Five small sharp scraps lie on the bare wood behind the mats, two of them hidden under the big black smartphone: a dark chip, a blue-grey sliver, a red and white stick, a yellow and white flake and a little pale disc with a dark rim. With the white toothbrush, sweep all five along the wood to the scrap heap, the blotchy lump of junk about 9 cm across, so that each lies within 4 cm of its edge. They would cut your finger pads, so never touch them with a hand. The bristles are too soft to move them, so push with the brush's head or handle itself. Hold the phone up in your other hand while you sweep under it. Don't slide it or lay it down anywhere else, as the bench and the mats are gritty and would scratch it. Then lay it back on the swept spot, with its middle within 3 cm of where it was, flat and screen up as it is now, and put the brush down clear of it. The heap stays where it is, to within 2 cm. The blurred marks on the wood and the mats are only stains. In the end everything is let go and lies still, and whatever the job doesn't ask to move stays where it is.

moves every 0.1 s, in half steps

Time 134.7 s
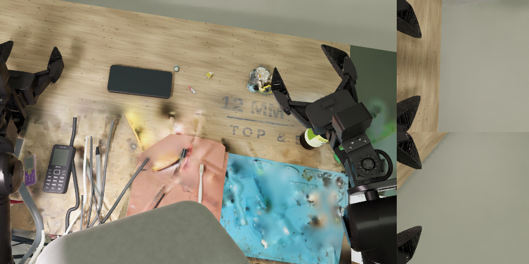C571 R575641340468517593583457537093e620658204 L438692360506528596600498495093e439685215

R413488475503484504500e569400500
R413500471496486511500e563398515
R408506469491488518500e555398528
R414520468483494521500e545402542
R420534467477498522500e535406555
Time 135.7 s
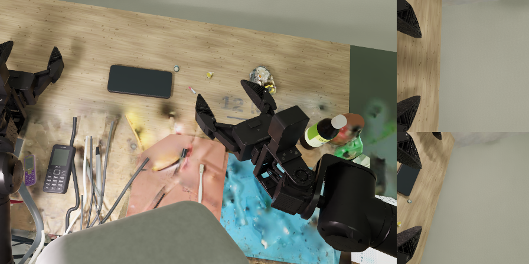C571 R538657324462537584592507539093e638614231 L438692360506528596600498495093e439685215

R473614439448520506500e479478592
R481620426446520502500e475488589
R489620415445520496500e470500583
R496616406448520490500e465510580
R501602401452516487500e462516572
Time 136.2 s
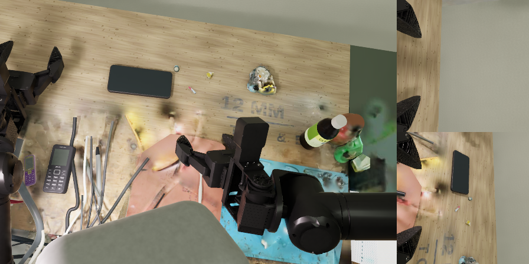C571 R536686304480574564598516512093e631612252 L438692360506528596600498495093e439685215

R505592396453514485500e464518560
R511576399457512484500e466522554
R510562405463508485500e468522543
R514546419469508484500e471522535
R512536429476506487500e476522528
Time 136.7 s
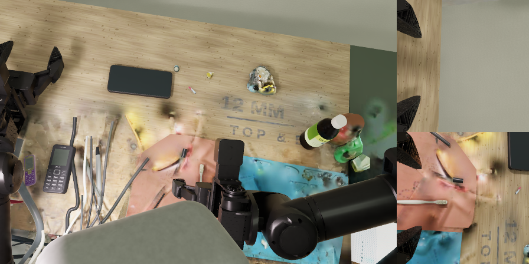C571 R540703281497593537600504498093e623617264 L438692360506528596600498495093e439685215

R505522451485502492500e483516519
R505514469489500494500e490508512
R502506488e497504505
hold
hold
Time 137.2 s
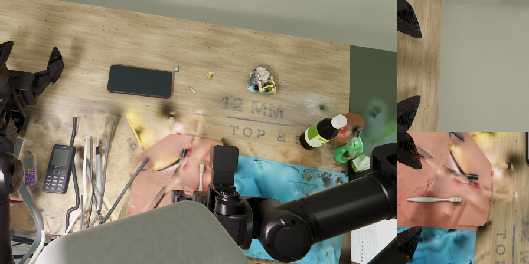C571 R540705276501595531600500497093e621619266 L438692360506528596600498495093e439685215

hold
hold
L505500503e500500502
L516498510502506500500e499500508
L533494519502514502500e499498518
L549492527502520502500e500498528
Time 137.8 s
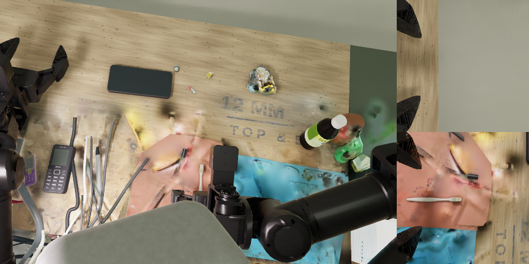C571 R540705276501595531600500497093e621619266 L443692363512527596599498488093e439685217

L566488533504528501500e499496536
L576488535505532503500e498494543
L586490534505536505500e499492549
L596490530505542507500e500488553
L601494523503546510500e498486557
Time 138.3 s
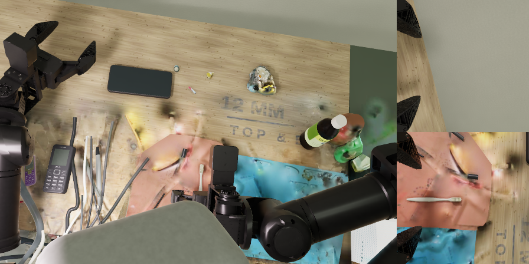C571 R540705276501595531600500497093e621619266 L462689370539524589591502459093e439683227

L601498515502548512500e497482561
L600502505500550514500e497478563
L596508494496550517500e499476563
L586512483495552519500e499472563
L575516473493552519500e499470561
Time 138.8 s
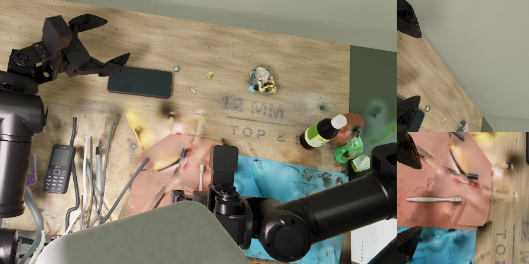C571 R540705276501595531600500497093e621619266 L490692367574535557557512419093e439677244

L556522467491550522500e498468557
L541526462489548522500e498466555
L526526458487544522500e497466549
L512524456487540524500e499466545
L500520458487536522500e498468541
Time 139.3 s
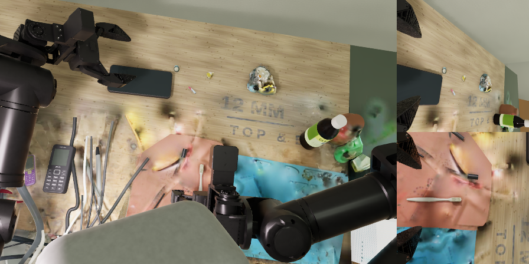C571 R540705276501595531600500497093e621619266 L498698355581555519517509402093e439669257

L492518461487532520500e499470535
L485516468489526518500e499474531
L484510474490520516500e500478524
L485506480492514511500e498484516
L492502489495508507500e500490510
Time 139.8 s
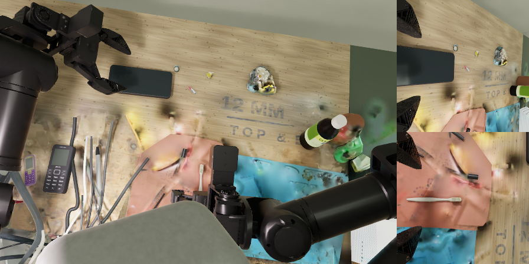C571 R540705276501595531600500497093e621619266 L495701348575566498497500400093e438663263

L495502497e499496504
hold
hold
hold
hold
R503506491500500500460 L508512501
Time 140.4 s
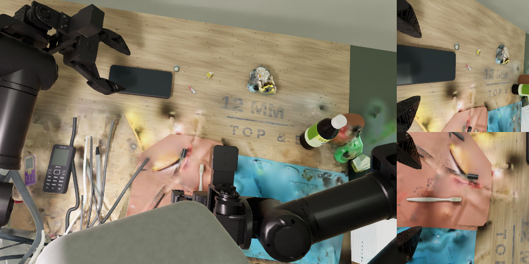C571 R540705276501595531600500497090e621619266 L495702347574567497496500400093e438663264

R504512483500502500460 L518524501
R505520477498502500460 L526534500
R503522477498500500460 L524534498e488494504
R504520483500500500471 L520530497e480492503
R504516487500500500481e492500511 L508530499
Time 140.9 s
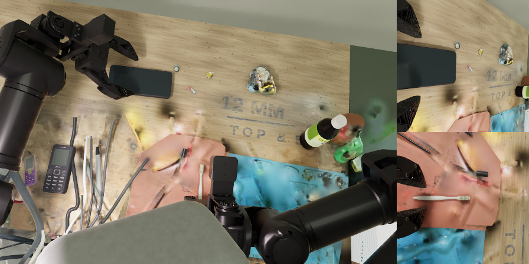C571 R541710272501595531600500497031e621623266 L500709348574567497496500400093e438662264

R503510491498500500492e490492514 L506516499
R500506500 L508510499
R500506502 L508510501e486494504
R500508502 L508514499e484492504
R500510500 L500518498
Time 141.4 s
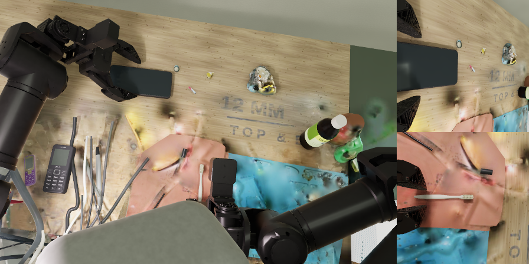C571 R542712271501595530600500497026e619622268 L502713348574567497496500400093e436661265

R500510500e488498514 L504514499
R500510500e486496516 L506512501
R500506500 L506506501
R502506500 L504502499e492496501
R502506500 Le492496501
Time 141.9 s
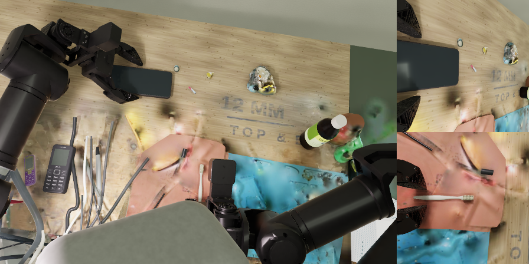C571 R541712271501595531600500497027e618622269 L503715347575567497496499400093e436660265

R502506500
R502506500
R502506500
R502506500
R502506500
R500500500500502500493 L500500500502500500495
R500496500500502500493 L500500500502500500495
R500496500500500500487 L500502498500500500490
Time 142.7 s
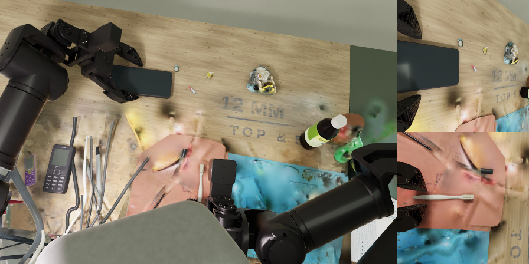C571 R541712271501595531600500497021e618622270 L503714348574567497496500400088e436660265

R500498500500500500490 L500502500500500500492
R500498502500500500494 L500502500500500500494
hold
hold
hold
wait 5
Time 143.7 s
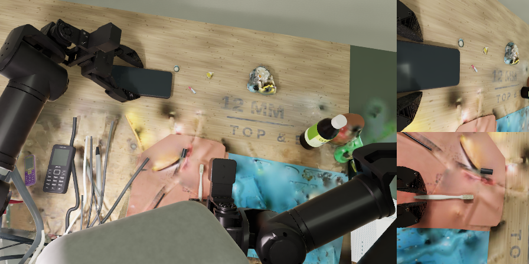C571 R541712271501595531600500497013e618621270 L502715348574567497496500400081e436660265

R500500500500500500487 L500500500500500500479
R500500500500500500487 L500500500500500500479
R500500500500500500493 L500500500500500500484
R500500500500500500494 L500500500500500500485
R500500500500500500494 L500500500500500500485
R500500500500500500494 L500500500500500500485
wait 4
R500492500 L500492500
R500486500 L500486500
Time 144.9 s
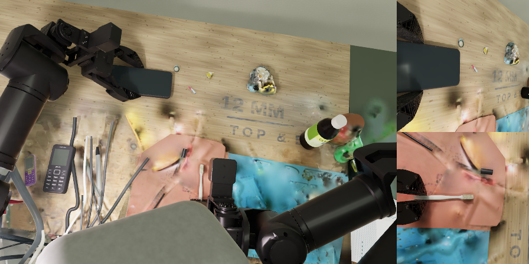C571 R541712271501595530600500497007e618621270 L502715348574567497496500400077e436660265

R498484502 L502472500
R501484504 L500464500
R499478508 L496444503500498500490
R500472510e497466509 L491430505500496498490e468484503
R500478510e494468511 L493444507e470484504
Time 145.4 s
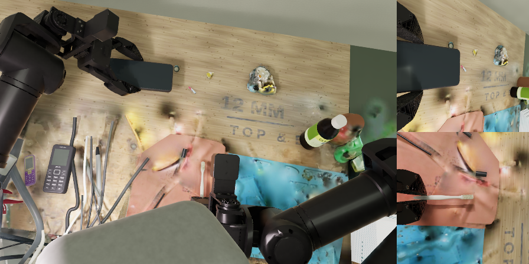C571 R541706272501595530600500497007e618616270 L502703348575567498498499400077e432659265

R496478515 L470460517504486501490
R495472519 L455462523502474500490
R491472522 L461466520502480498490
R487478534 L457474521501478496490
R483480547 L445476526501470496490
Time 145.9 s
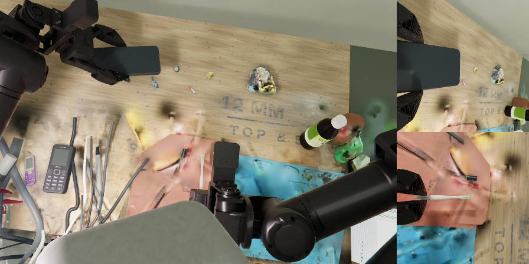C571 R540701277502596529600499497007e617610271 L491696353574566514518500402077e426660262

R486482541e484462515 L458482518502478498490
R482490545e477464520 L462480518502480498490
R481498551 L449478524502472498490
R484496543 L458482518502478498490
R482494541 L460482518502478498490
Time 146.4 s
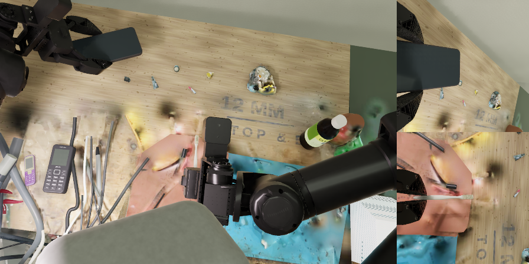C571 R535700287501595530600500497007e613603275 L480692359570565530539501408077e422662258

R477498550 L449480524502470498490
R482496543 L460480518502480498490
R484496541 L460480518502480498490
R479498548e474478516 L447478526502472498490
R484496543e478480513 L462482518502480498490
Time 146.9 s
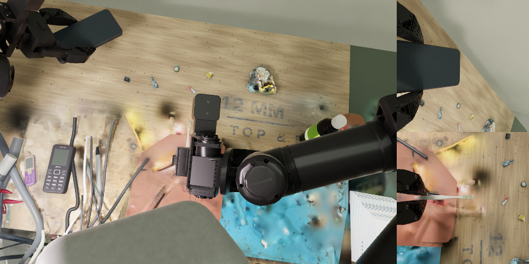C571 R531699298501595530600500497007e608601279 L468689364562564545559501419077e421663256

R486496539 L468482515502482498490
R483500537 L463482520502478498490
R482496541 L461480520504478497490
R491498524 L479486511502488498490
R492498517 L485490506500492498490
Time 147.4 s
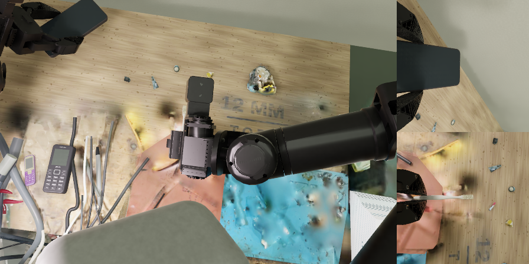C571 R528699305501595531600500497007e605599281 L460686368555563554570501428077e422664255

R491500518 L481488511502490498490
R491500522 L478486513502488498490
R492500515 L483488509502490498490
R494500513 L487490506502494500490
R494500511 L489490506502494500490
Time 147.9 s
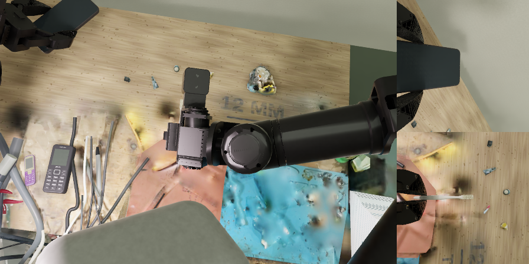C571 R526698309501595531600500497007e603598282 L455684370551562560576500435077e422664255

R496500511 L489492506500494500490
R493500509 L489490508502494498490
R495502509 L491490507502494500490
R497502505 L494494503
L500494500
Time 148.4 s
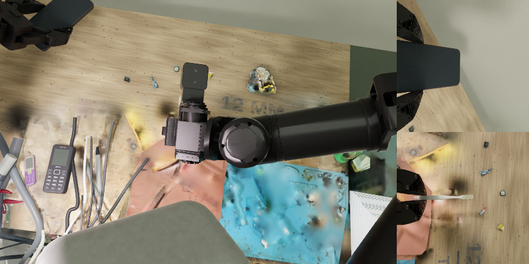C571 R525698311501595531600500497007e601598283 L453684371548562562579500438077e423665255

L502494502
L502496502
L502496500
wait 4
R489502506
R475504512
R455506523
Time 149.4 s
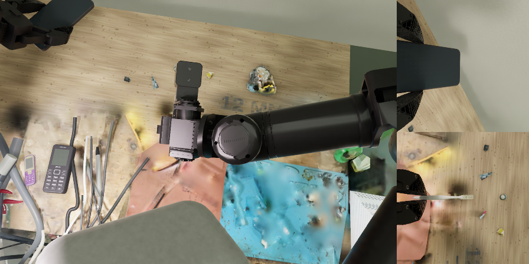C571 R521699312501595530600499497007e598599284 L453683371548562562579500438077e423665255

R440508531
R453506525
R453508525e464522517
R444510529500498500494e454528519
R434510532
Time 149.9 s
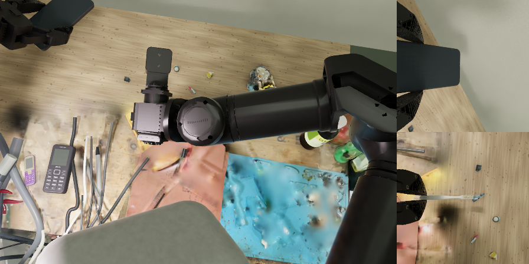C571 R507701320501595530600500498007e585603290 L453683371548562562579500438077e423665255

R459506522
R459506522
R446510528
R434508532e447538510
R459506522e472538504
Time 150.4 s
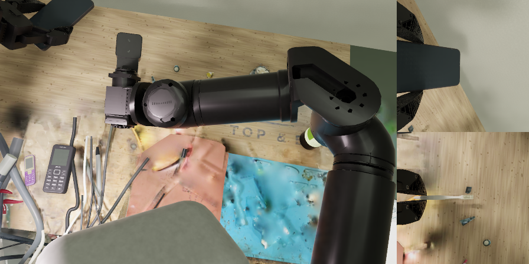C571 R495703326501595531600499498007e574607293 L453683371548562562579500438077e423665255

R466516515
R464522517500498500494
R464520517
R474516518e478532499
R484512513e490532498
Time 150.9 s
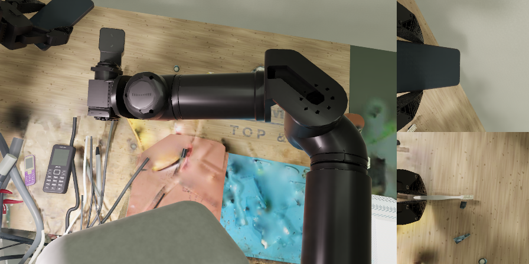C571 R487707330501595531600500499007e566614293 L453683371548562562579500438077e423665255

R490516503
R496516503
R500516502
R502516502
R500516502
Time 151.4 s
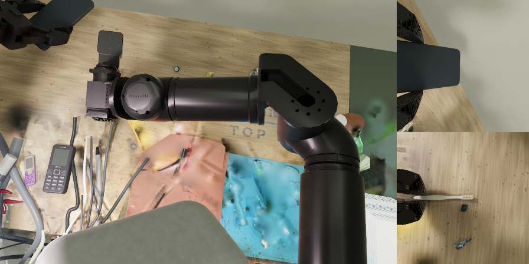C571 R486711330500595530600500499007e564618293 L453683371548562562579500438077e423665255

R500516502e502522498
R500514502e504522497
R500508500
R502502502
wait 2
R506502501
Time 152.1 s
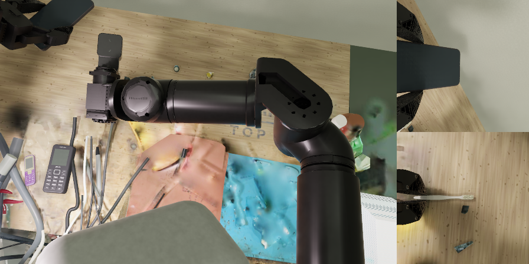C571 R485713331500595530600500499007e565621293 L453683371548562562579500438077e423665255

R510502500
R518502501498500500494
R524502500
R533502501
R535502501
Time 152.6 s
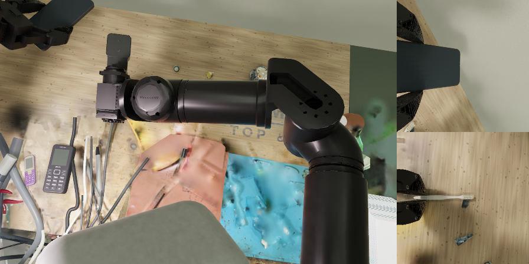C571 R490713330499596529600501499007e569620292 L453683371548562562579500438077e423665255

R541502502
R545506501
R547506503
R549508503
R549508501
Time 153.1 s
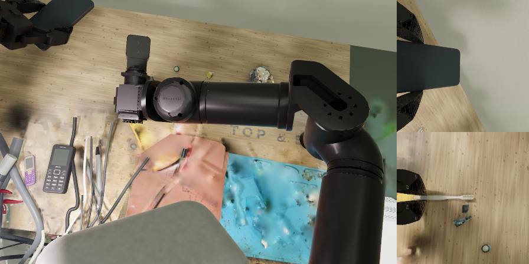C571 R499713331499595530600501499007e578619291 L453683371548562562579500438077e423665255

R550504499
R552504496
R550508499
R547510501
R551508501497500496494
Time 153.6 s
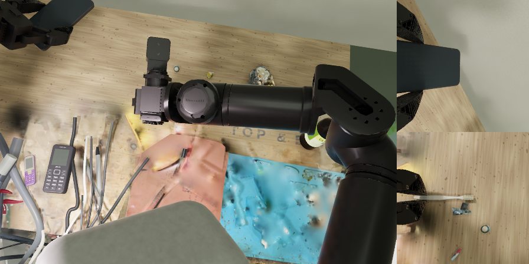C571 R508713331498595530600502500007e586618290 L453683371548562562579500438077e423665255

R554508498
R554508498
R552506496
R552508498
R550512499
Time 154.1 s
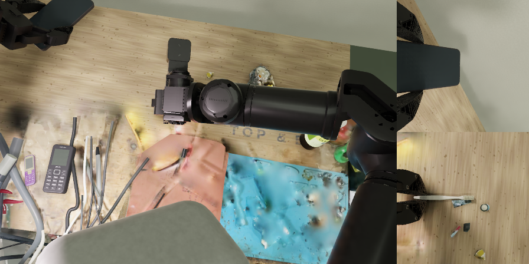C571 R519713331499596529600501500007e595616286 L453683371548562562579500438077e423665255

R550508499498498498494
R568510498e549498476
R571510503
R591518502e558498469
R584516510499504496494
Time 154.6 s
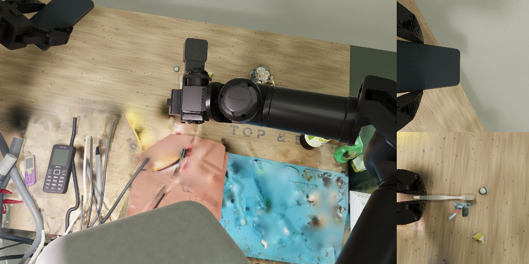C571 R527713332498596529600502502007e602615283 L453683371548562562579500438077e423665255

R570512496e545496473
R581512504499504494494
R553510492
R553508492
R553502492497498496494
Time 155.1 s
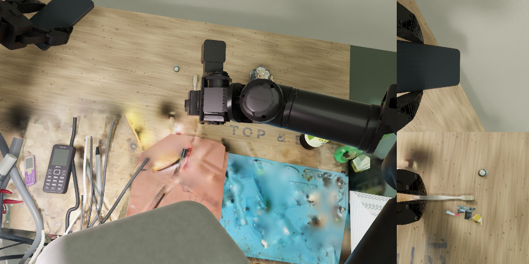C571 R538713332498596529600501503007e609614279 L453683371548562562579500438077e423665255

R574506493e542490467
R569500502
R546504499498498500494
R547504501
R551502502
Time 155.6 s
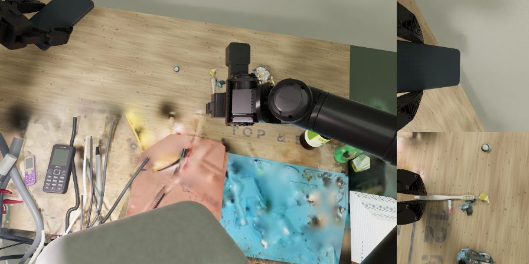C571 R552713332498596528600501504007e616612272 L453683371548562562579500438077e423665255

R549502501500498498494
R547500503
R549504505
R549508505500498498494
R547506503
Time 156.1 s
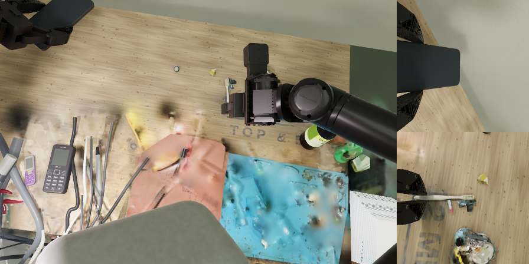C571 R561713333497596528600501507007e621611268 L453683371548562562579500438077e423665255

R545508503
R549510503e514496484
R555514506499502496494e512498486
R549512505
R530514498
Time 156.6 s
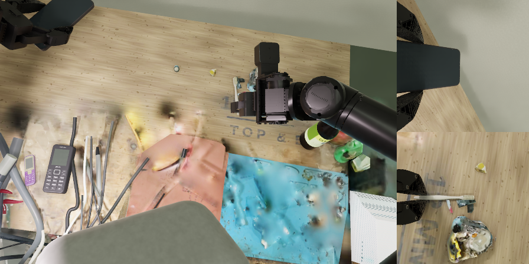C571 R567713334496596528600502508007e623610266 L453683371548562562579500438077e423665255

R530512496
R527508492
R527506490497498496494
R525506492
R519508495
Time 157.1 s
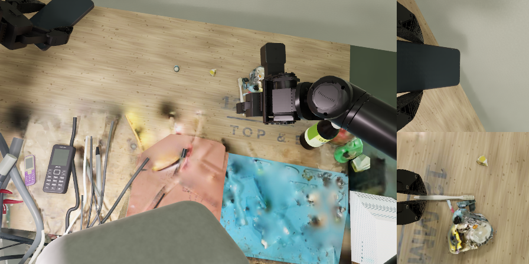C571 R571713334496596528600502509007e624610264 L453683371548562562579500438077e423665255

R514508496
R509506495
R509504495
R511504494
R500500500500500500494
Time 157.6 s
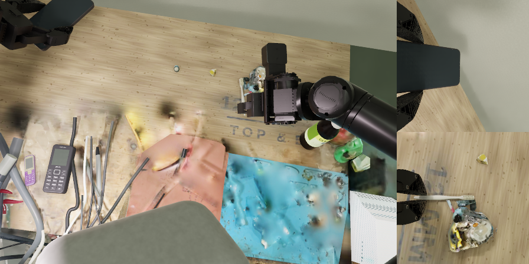C571 R571713334496596527600501509007e624610264 L453683371548562562579500438077e423665255

R500500500
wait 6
R498498500
R496496499
R488490498
R482486499
R475480506
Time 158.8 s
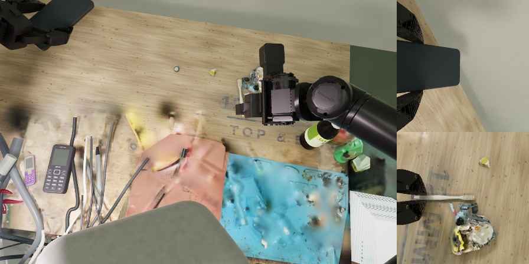C571 R569712333497596527600501509007e623609265 L453683371548562562579500438077e423665255

R470478513
R448476518502502500494
R432476520502506500494
R449484514
R451494509500504500494
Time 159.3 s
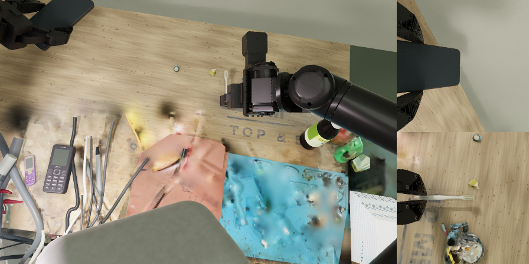C571 R559708336497596528600501507007e618608270 L453683371548562562579500438077e423665255

R439500513500508500494
R425498515500508502494
R429498515500510500494
R427498515500510500494
R427498513500508500494
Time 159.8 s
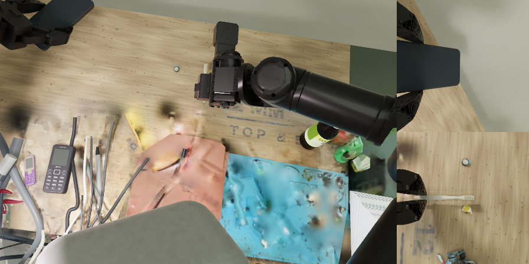C571 R541708340501596528600500497007e606610280 L453683371548562562579500438077e423665255

R429498515500508500494
R425498515500510500494
R427498515500510500494
R433502512498508500494
R445504512498508500494
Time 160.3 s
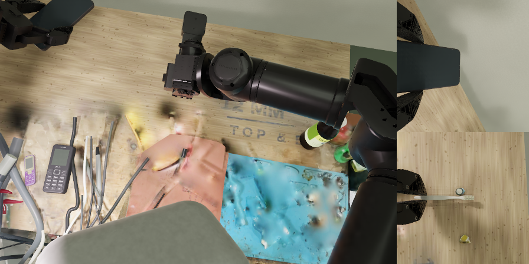C571 R524708343503596527599500489007e592612288 L453683371548562562579500438077e423665255

R457504510500506500494
R465502507500504500494
R472502504
R482506503500504502494
R492512501
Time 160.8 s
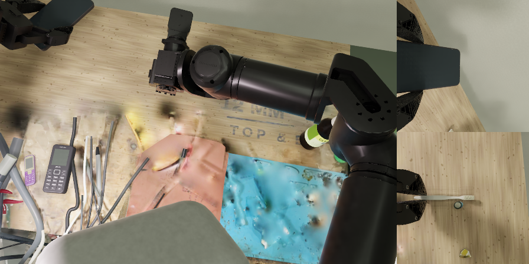C571 R518709345504596527599500486007e586614290 L453683371548562562579500438077e423665255

R494514499
R492514501
R494514501
R494514501
R494510501
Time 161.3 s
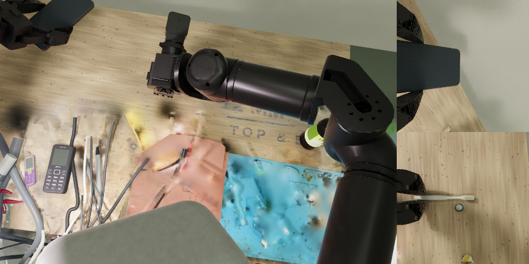C571 R517713345504596527599500485007e584616290 L453683371548562562579500438077e423665255

R496504499
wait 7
R504504497
R508504497498500500494
R518502495496498501494
R525502494
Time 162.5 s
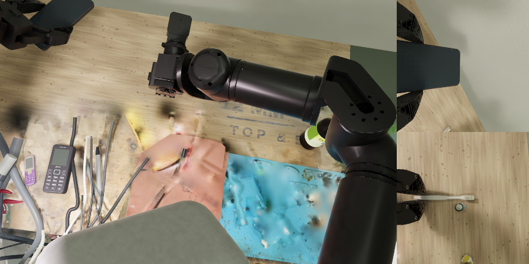C571 R518713345503596526599501486007e586616290 L453683371548562562579500438077e423665255

R533502493498498498494
R535498493
R544496493498496498494
R546496495
R546496497
